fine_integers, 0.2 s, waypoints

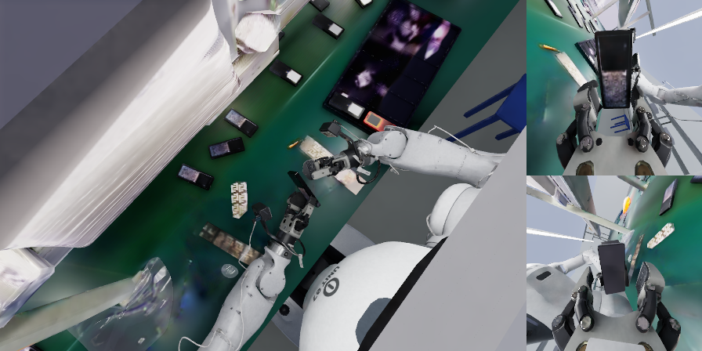R 279 -203 177, 48 88 1, 33 -17 -93, 80. L 240 -146 159, 22 -97 10, -44 -1 90, 54. Camera 274 6 952, 13 -15 -98, -76 -65 0
27885,-20297,17736,-15951,1002,-6915,7956,23957,-14585,15869,14868,-1636,5377,5411

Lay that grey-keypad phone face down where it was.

28363,-19509,17659,-15142,1214,-6456,7994,23547,-14931,15892,14466,-6,5328,3570
